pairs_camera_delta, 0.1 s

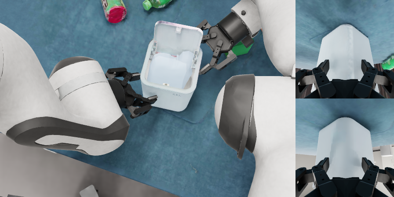R 128 -104 847, -75 61 25, 54 79 -30, 66. L -7 -28 810, 67 -17 73, -54 -79 30, 66. Camera 860, 0 -36 -93

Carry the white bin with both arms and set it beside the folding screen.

R: position x=-1 y=+2 z=-6 rotation rx=+0.2 ry=+0.2 rz=+0.3 grip=-3 | L: position x=+0 y=-2 z=+0 rotation rx=+0.2 ry=+0.2 rz=-0.1 grip=-3
